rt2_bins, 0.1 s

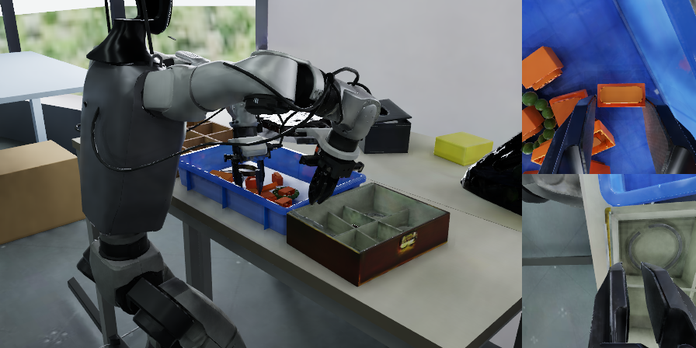R 183 -266 99, -14 30 -95, 98 -8 -17, 12. L 200 -62 40, -13 -28 -95, -90 43 -1, 31. Camera -386 -800 454, 59 71 -37, 77 -64 0

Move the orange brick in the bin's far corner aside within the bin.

0 128 128 128 128 128 128 220 128 128 128 128 129 128 117
